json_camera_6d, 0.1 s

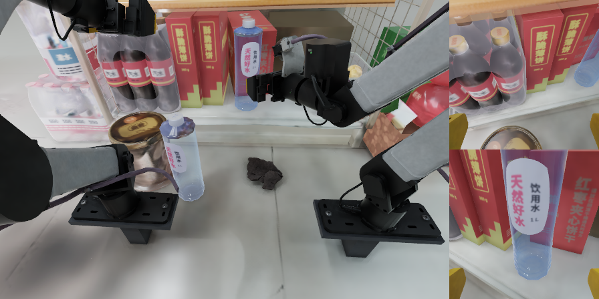R 112 -181 585, -43 -45 79, 90 -31 31, 93. L -198 -253 466, 26 -19 95, 96 16 -23, 93. Camera 410, -4 -75 -67
{"right": {"position": [0.112, -0.181, 0.585], "rotation": [-0.099, -0.841, -0.532, 0.899, -0.305, 0.315], "gripper": 0.093}, "left": {"position": [-0.198, -0.253, 0.466], "rotation": [0.111, -0.969, -0.223, 0.959, 0.163, -0.230], "gripper": 0.093}}

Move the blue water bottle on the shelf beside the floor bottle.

{"right": {"position": [0.109, -0.204, 0.582], "rotation": [-0.091, -0.807, -0.584, 0.898, -0.320, 0.302], "gripper": 0.094}, "left": {"position": [-0.198, -0.253, 0.466], "rotation": [0.111, -0.969, -0.222, 0.959, 0.163, -0.230], "gripper": 0.094}}
